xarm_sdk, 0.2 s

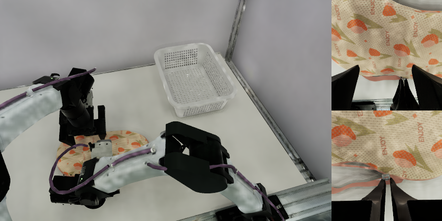R 205 87 24, 68 -9 -73, -14 -99 0, 11. L 327 127 92, 19 -2 -98, -8 -100 0, 85. Camera -122 -15 724, 62 -16 -77, -26 -97 0
right.set_servo_cartesian([204.5, 87.3, 24.0, -179.6, -43.0, -8.2])
right.set_gripper_position(107)
left.set_servo_cartesian([327.4, 127.3, 92.0, 179.9, -11.1, -4.7])
left.set_gripper_position(850)

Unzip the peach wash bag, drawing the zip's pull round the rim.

right.set_servo_cartesian([206.4, 83.1, 23.2, -181.0, -43.6, -7.1])
right.set_gripper_position(0)
left.set_servo_cartesian([327.7, 127.2, 92.1, 179.8, -11.1, -4.7])
